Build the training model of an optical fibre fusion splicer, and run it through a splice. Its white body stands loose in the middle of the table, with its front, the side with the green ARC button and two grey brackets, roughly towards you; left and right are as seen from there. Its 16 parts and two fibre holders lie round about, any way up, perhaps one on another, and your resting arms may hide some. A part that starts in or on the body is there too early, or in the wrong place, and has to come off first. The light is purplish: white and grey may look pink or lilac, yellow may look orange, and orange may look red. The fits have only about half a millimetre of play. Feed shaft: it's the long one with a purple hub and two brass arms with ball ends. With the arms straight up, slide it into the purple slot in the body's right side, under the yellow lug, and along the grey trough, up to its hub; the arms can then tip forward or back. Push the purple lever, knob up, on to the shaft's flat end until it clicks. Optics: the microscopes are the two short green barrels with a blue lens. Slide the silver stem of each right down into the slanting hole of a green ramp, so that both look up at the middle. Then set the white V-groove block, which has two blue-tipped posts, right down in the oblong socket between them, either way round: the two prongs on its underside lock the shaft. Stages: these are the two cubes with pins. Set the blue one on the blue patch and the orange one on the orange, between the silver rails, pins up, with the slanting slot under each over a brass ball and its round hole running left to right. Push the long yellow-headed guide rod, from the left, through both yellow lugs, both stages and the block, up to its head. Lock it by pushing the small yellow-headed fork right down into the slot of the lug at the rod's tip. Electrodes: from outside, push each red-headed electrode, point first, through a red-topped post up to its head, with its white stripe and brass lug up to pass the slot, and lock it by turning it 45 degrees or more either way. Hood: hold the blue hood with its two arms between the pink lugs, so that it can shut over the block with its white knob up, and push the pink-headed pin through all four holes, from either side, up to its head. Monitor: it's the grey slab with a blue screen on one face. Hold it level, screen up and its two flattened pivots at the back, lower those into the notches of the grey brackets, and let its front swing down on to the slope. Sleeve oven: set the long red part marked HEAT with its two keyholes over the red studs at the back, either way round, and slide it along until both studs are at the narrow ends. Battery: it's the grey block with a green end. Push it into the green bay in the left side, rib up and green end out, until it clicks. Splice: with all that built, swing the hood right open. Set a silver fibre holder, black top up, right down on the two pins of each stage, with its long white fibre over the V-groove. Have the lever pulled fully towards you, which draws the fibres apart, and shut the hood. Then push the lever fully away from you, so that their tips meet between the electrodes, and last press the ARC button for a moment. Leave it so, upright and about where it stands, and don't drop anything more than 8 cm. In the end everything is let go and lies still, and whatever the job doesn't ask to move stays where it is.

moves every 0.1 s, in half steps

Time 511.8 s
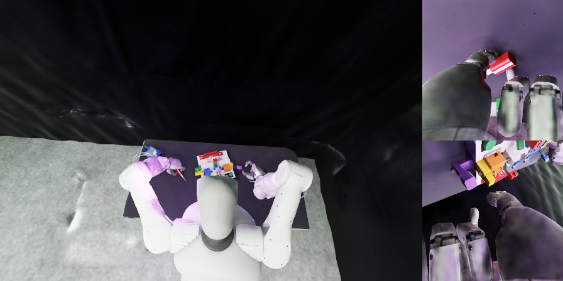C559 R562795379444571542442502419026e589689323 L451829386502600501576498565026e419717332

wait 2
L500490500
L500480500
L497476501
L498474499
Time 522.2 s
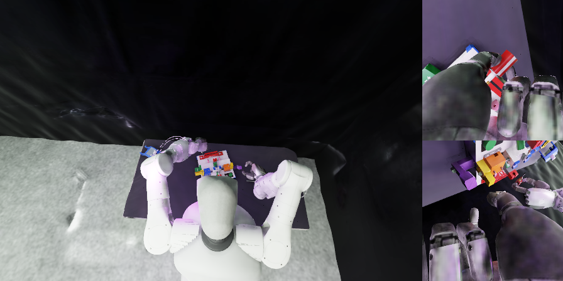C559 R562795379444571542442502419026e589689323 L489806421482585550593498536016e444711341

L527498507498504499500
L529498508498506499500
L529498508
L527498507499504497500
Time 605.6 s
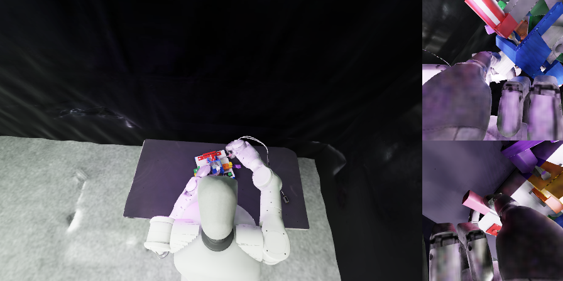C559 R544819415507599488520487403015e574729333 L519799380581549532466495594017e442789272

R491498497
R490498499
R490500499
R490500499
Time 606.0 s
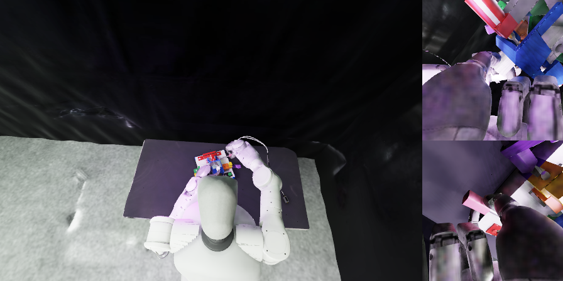C559 R544819415507599488520486403015e574729333 L519799380581549532466495594017e442789272

R490500499 L502500501
R491500497 L502504501
R491498497 L500506500
R490498499
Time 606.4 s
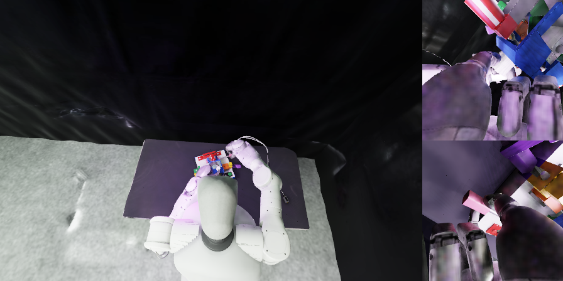C559 R544819415507599488520487403015e574729333 L519799380581548532466494594017e442789272

R490500499
R491500497
R491500497
R490500499
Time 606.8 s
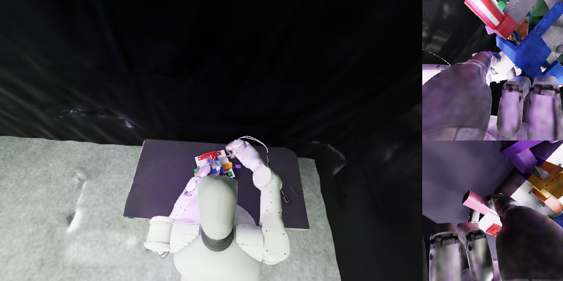C559 R544819415507599488520487403015e574729333 L519799380581548532466494594017e442789272

R490500499
R491500497
R491500497
R490498499
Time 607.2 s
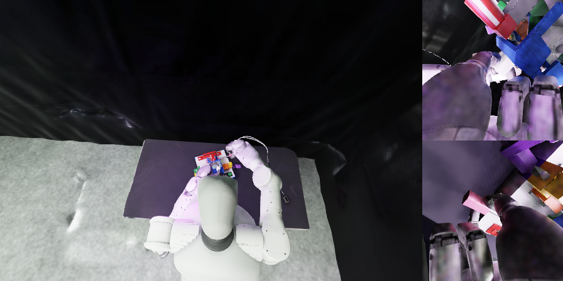C559 R544819415507599488520487403015e574729333 L519799380581548532466494594017e442789272

R490500499
R491500497
R491500497
R490500499
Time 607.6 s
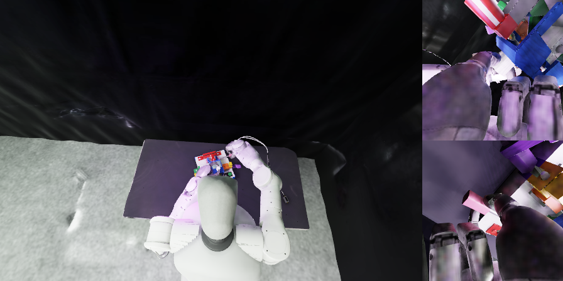C559 R544819415507599488520487403015e574729333 L519799380581548532466494594017e442789272

R490500499 L500500500
R491500497 L500498500
R491498497
R490498499
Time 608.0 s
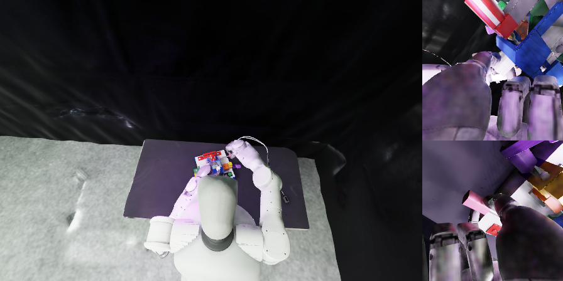C559 R544819415507599488520487403015e574729333 L519799380581549532466495594017e442789272

R490500499
R491500497
R491500497
R490500499
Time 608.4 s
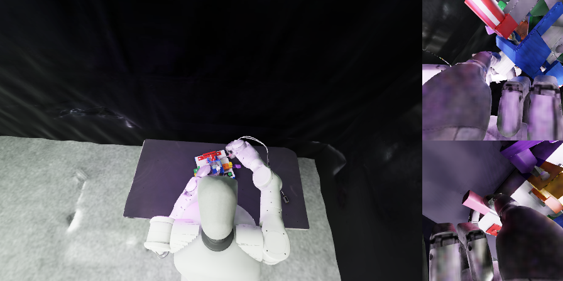C559 R544819415507599488520487403015e574729333 L519799380581549532466495594017e442789272

R490500499
R491500497
R491498497
R490498499
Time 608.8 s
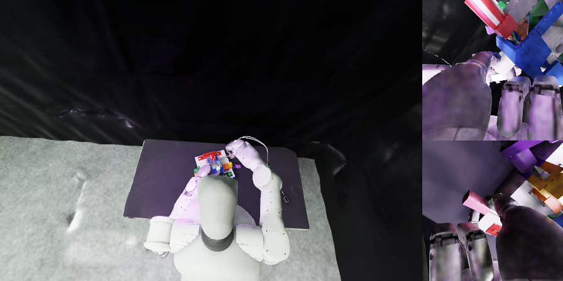C559 R544819415507599488520487403015e574729333 L519799380581549532466495594017e442789272

R490500499
R491500497
R491500497
R490500499
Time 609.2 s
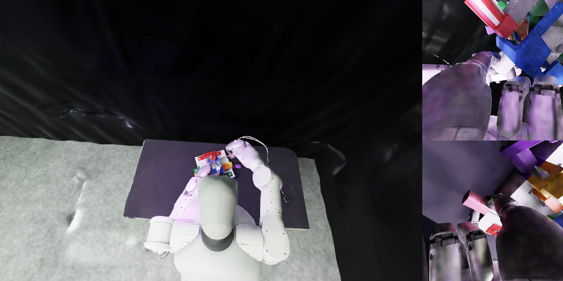C559 R544819415507599488520487403015e574729333 L519799380581549532466495594017e442789272

R496500501
R500500500
R502498501
R506498502
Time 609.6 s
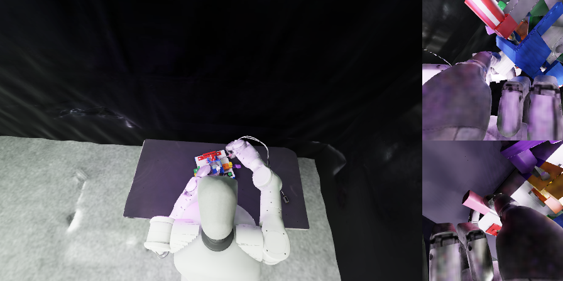C559 R544819415506599487521486403015e574729332 L519799380581549532466495594017e442789272

R506500502
R508500503
R509500503
R509500503
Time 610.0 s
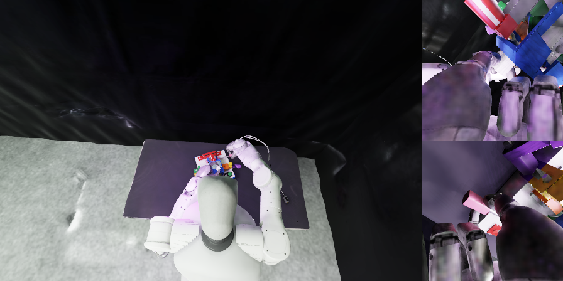C559 R545819415505599487521486403015e574729332 L519799380581549532466495594017e442789272

R507500504
R507500504
R508500503
R509498503
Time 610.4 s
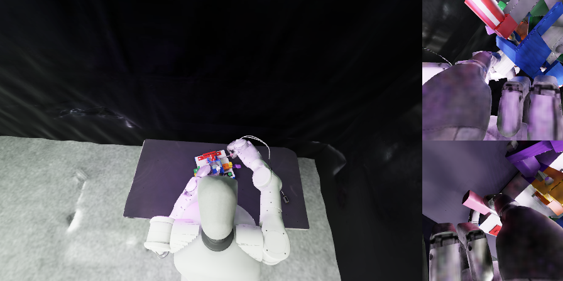C559 R547819416505599487521486403015e574730332 L519799380581549532466495594017e442789272

R509498503
R508500503
R507500504
R504500501
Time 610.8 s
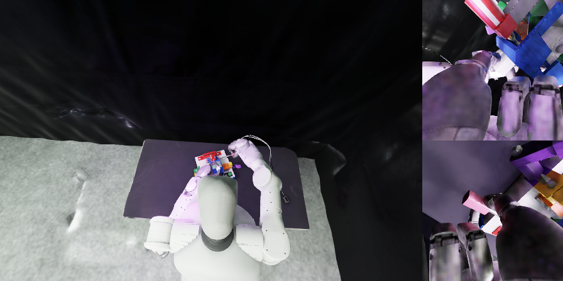C559 R548819416506599487521486403015e574730332 L519799380581549532466495594017e442789272

hold
hold
hold
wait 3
R499500504492498497500
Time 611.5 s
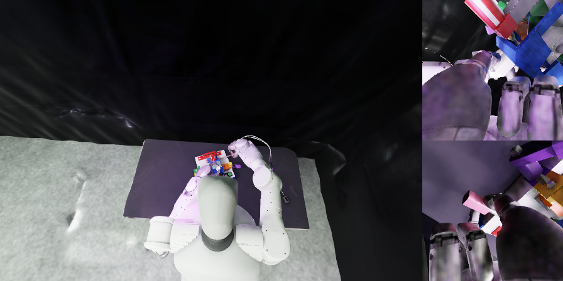C559 R549819417506599486521485403015e573731332 L519799380581549532466495594017e442789272

R496500505487496495500
R489504496492496499500
R492506493
hold
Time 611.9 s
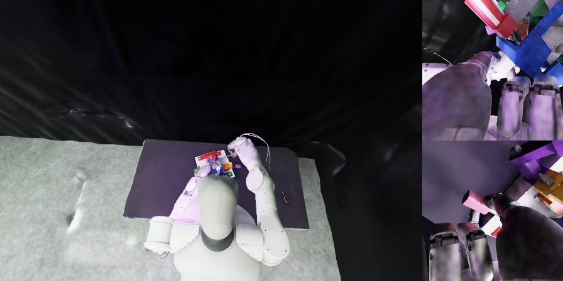C559 R548819416507598482523481405015e567736332 L519799380581549532466495594017e442789272

Re494506498
Re492508497
R496502499e496502499
R491502497e497498501
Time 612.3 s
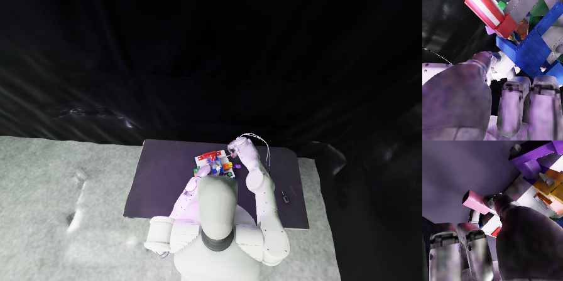C559 R547820416507598482523481405015e567736332 L519799380581549532466495594017e442789272

R492500499
R494498500
R491500495
R492500497
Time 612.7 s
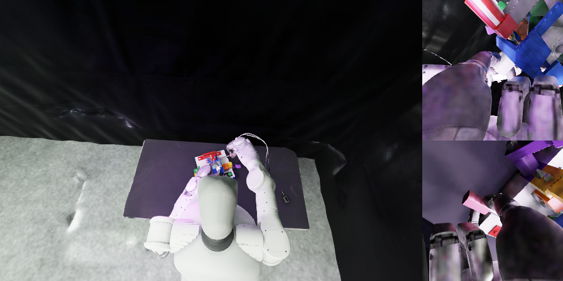C559 R546819416507598482523481405015e567735332 L519799380581549532466495594017e442789272

R494500500
R492500497
R491500497
R494500498
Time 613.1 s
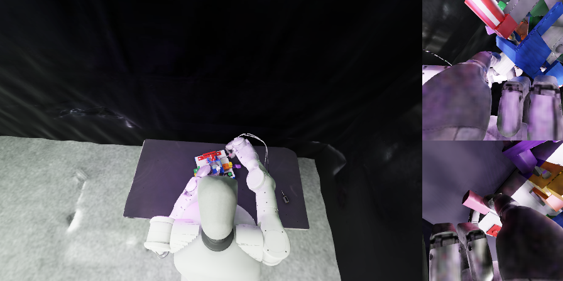C559 R544819416507598482523481405015e567734332 L519799380581549532466495594017e442789272

R496500499
R494500498
R492500497
R492500497
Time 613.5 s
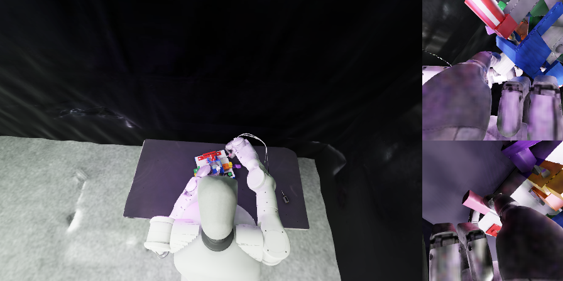C559 R544819415508598482523481404015e568733332 L519799380581549532466495594017e442789272

R491500497
R489500496
R487500495e504508499
R487500495e503510497
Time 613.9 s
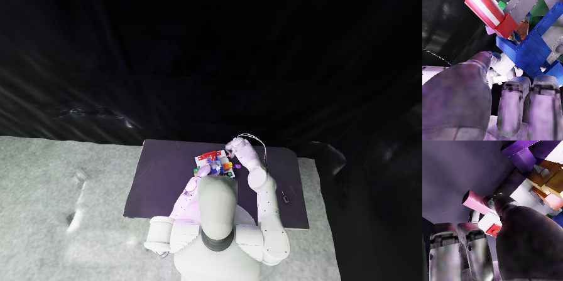C559 R544819415509598483522481404014e569733332 L519799380581549532466495594017e442789272

R487502495
R489502496
R489502496
R487500495
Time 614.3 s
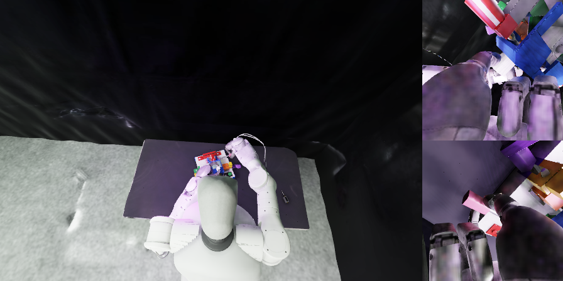C559 R544819415509598483522481404014e569734332 L519799380581549532466495594017e442789272

R487500495
R489500496
R489502496
R489502496
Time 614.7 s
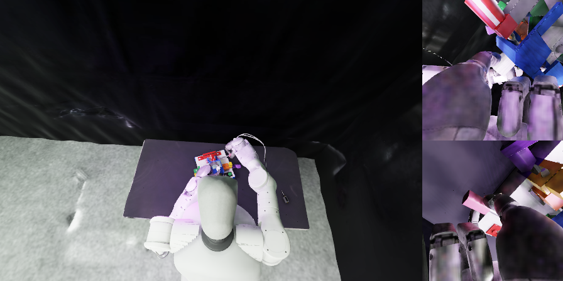C559 R544819415509598483522481404014e569734332 L519799380581549532466495594017e442789272

R487500495
R487500495
R489500496
R489500496
R489502496
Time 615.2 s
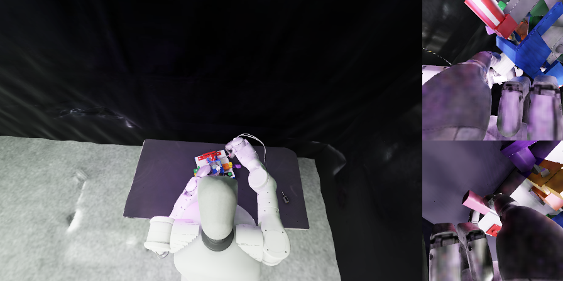C559 R544819415509598483522481404014e569734332 L519799380581549532466495594017e442789272

R487502495 L500498500
R487500495
R489500496
R489500496
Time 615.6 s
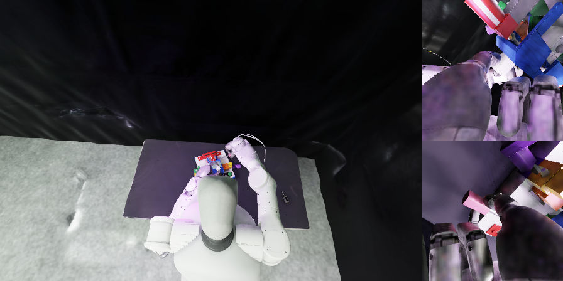C559 R544819415509598483522481404014e569734332 L519799380581549532466495594017e442789272

R489500496
R489500496
R489500496
R489502496
R489502496
R489500496
R489500496
R489500496
R489500496
R489500496
R489500496
R489500496 L499500502
R489502496 L499502504
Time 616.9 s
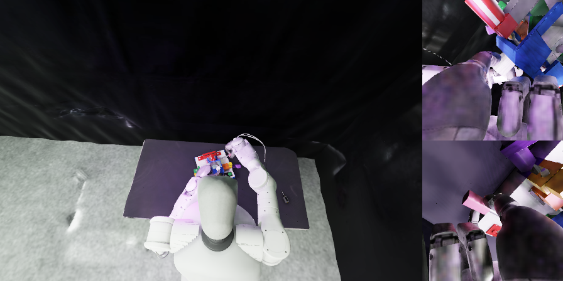C559 R544819415509598483522481404014e569734332 L519799380581549532466495594017e442789272

R489502496
R489500496
R489500496
R489500496
R489500496
R489502496
R489502496
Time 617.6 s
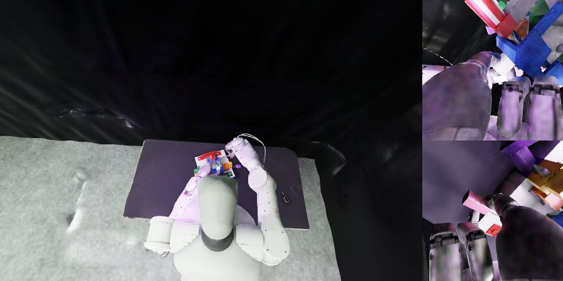C559 R544819415509598483522481404014e569734332 L519799380581549532467495594017e442789273

R489500496
R489500496
R489500496
R489500496
R489500496
R489500496
R489500496 L500502500
R489502496 L501504498
R489502496
R489500496
